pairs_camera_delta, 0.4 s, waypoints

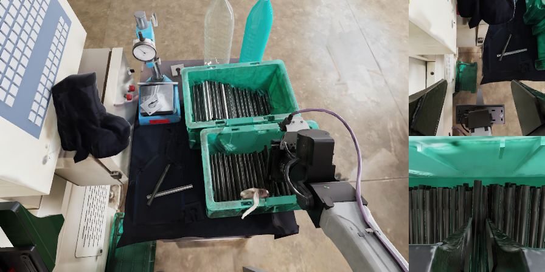R 182 74 651, -17 -28 95, 99 -2 17, 18. L -246 115 318, -4 -47 88, 100 -4 2, 87. Camera 706, 0 -44 -90

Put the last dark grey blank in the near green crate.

R: position x=-57 y=-36 z=-61 rotation rx=-0.4 ry=+0.8 rz=+6.5 grip=-1 | L: position x=+0 y=+0 z=+0 grip=+1
